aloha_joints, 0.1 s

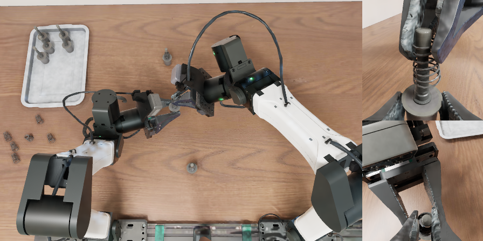R joints 29 102 77 -29 -47 -39, 319 65 189, 0 83 -56, 99 -6 -9, 14. L joints -4 94 28 42 64 19, 316 78 135, 34 -92 -19, -94 -35 4, 26. Camera 28 39 888, 32 2 -95, 0 -100 -2
[-0.076, 1.643, 0.491, 0.735, 1.115, 0.334, 0.27, 0.511, 1.785, 1.344, -0.510, -0.822, -0.681, 0.14]

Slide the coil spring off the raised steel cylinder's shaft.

[-0.071, 1.668, 0.460, 0.771, 1.116, 0.333, 0.00, 0.486, 1.730, 1.438, -0.613, -0.833, -0.710, 0.00]
